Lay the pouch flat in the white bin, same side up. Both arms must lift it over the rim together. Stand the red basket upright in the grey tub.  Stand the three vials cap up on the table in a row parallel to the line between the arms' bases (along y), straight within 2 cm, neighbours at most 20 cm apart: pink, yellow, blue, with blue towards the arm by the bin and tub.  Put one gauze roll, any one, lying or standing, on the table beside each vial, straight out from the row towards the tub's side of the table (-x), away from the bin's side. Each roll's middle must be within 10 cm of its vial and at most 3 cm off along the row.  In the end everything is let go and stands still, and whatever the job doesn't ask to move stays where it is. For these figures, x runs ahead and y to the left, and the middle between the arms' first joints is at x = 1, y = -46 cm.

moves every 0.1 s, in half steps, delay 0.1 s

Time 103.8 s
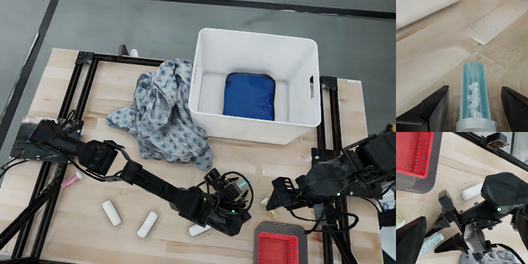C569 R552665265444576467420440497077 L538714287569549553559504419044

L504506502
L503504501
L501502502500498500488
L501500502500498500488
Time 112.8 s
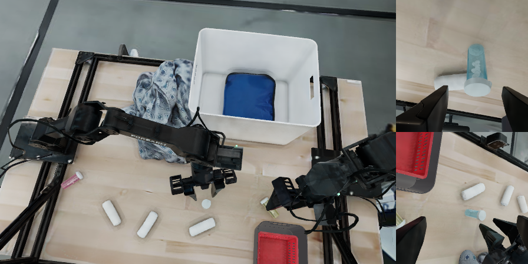C569 R552665265444576467420440497077 L507697275507588453598502518045

L478482507
L478482507
L488488503
L496494501
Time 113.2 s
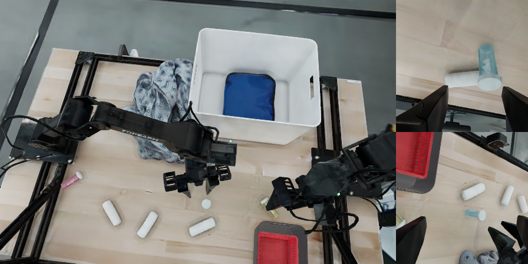C569 R552665265444576467420440497077 L503694276507588453598502518045

hold
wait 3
L494498499500502500500
L479500497503508501500
L455506494505514504500
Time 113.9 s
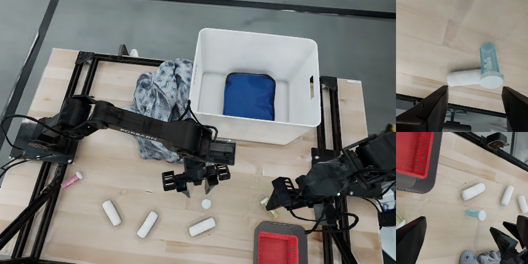C569 R552665265444576467420440497077 L502693276506588453598502517045

L430510489507520507500
L410514491508526509500
L389514492508532509500
L372516496508536512500
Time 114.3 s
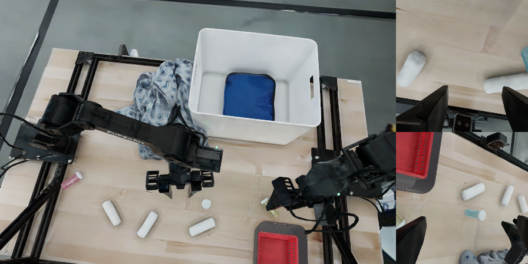C569 R552665265444576467420440497077 L487694274495590457600506502045

L359516501509540513500
L348518510507542514500
L341518517507544514500
L339520526506544516500
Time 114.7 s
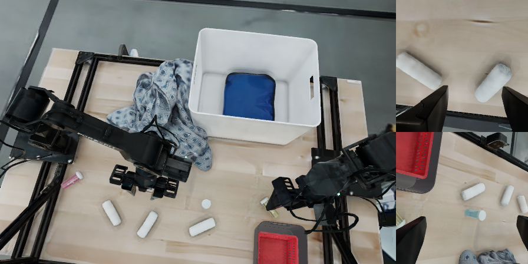C569 R552665265444576467420440497077 L458697275476590465595515474045

L341518532506544516500
L347516537504542517500
L356516541503538515500
L371514541500534514500
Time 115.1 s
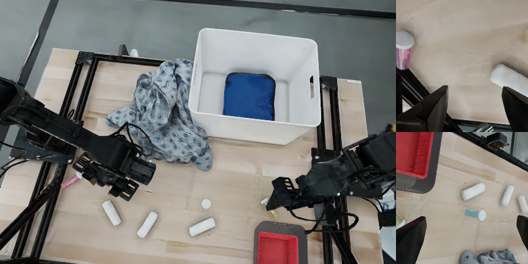C569 R552665265444576467420440497077 L427699282457587477582526448045

L390514540499530513500
L411510536499526510500
L434508527501520509500
L462504516499510506500
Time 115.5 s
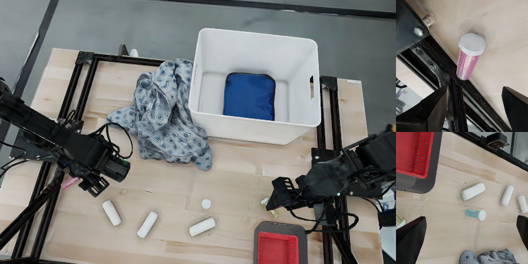C569 R552665265444576467420440497077 L406701289447583485567531433045

L484502506
L498500501
hold
hold
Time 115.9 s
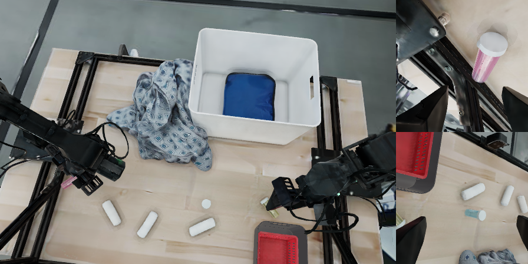C569 R552665265444576467420440497077 L403701291445582487565532431045

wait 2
L501510497500508500500
L501522494502514499500
L501528494502514499492
L499528496500514500492
L499516498501508502495
